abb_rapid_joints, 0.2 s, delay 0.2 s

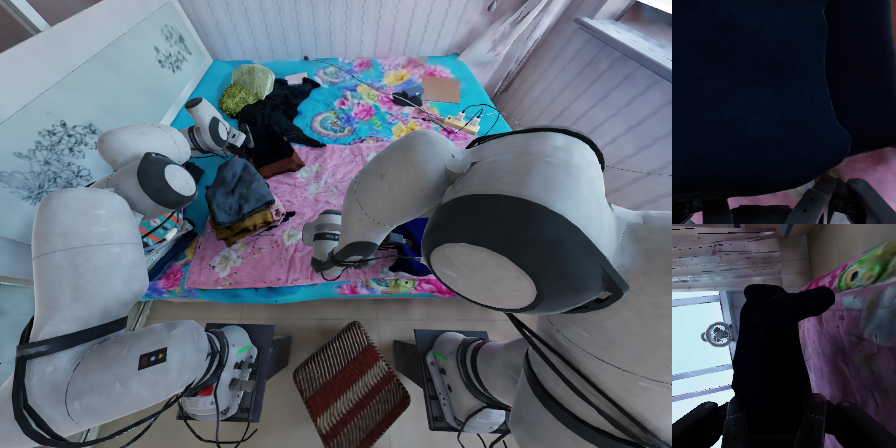R joints 42 38 9 -117 -42 81 -95, 335 -219 94, 0 -97 -23, 12 22 -97, 48. L joints 19 69 -14 -54 4 131 79, 818 481 12, 20 -13 -97, -91 -40 -13, 72. Camera 75 5 715, 48 3 -88, 3 -100 -2
T_ROB_R: MoveAbsJ [41.5,38.4,9.2,-117.3,-42.1,80.9,-95.5], vmax, fine, tool0;
T_ROB_R: g_MoveTo 47.5;
T_ROB_L: MoveAbsJ [19.1,69.0,-14.3,-53.6,4.1,131.1,79.1], vmax, fine, tool0;
T_ROB_L: g_MoveTo 72.5;

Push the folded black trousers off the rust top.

T_ROB_R: MoveAbsJ [41.4,40.4,9.3,-118.7,-42.2,84.2,-93.6], vmax, fine, tool0;
T_ROB_R: g_MoveTo 10.3;
T_ROB_L: MoveAbsJ [22.9,63.1,-15.5,-60.3,4.2,131.5,81.5], vmax, fine, tool0;
T_ROB_L: g_MoveTo 71.7;
